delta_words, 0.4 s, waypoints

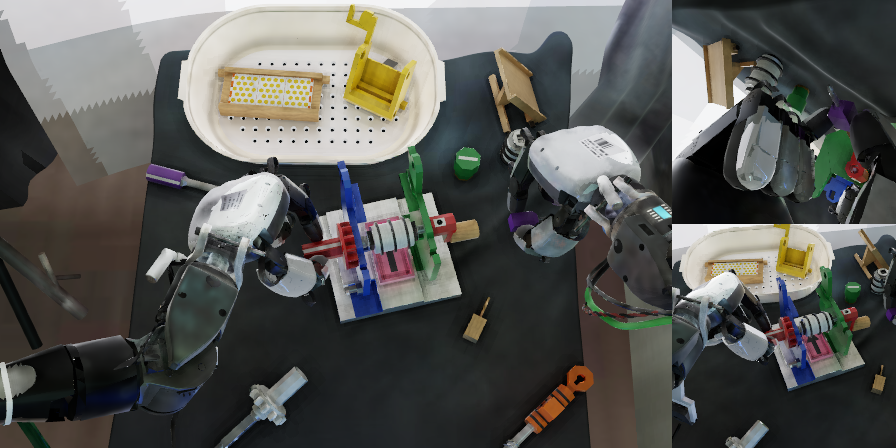R 186 790 316, -54 84 -9, 17 0 -99, 15, tips 16 94 79, 17 54 82, 20 76 14, 36 76 4, 53 77 -6. L -36 760 271, 92 35 16, -21 10 97, 17, tips 43 -91 60, 38 -47 63, 22 -65 6, 36 -66 -10, 51 -64 -22. Camera 843, -2 93 37, 100 2 0

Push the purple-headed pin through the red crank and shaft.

R right 9 down 3 near 12 tipaway 1 ccw 20 tipright 2 close 15t500500500 L right 1 down 1 tipaway 0 close 17t500500500
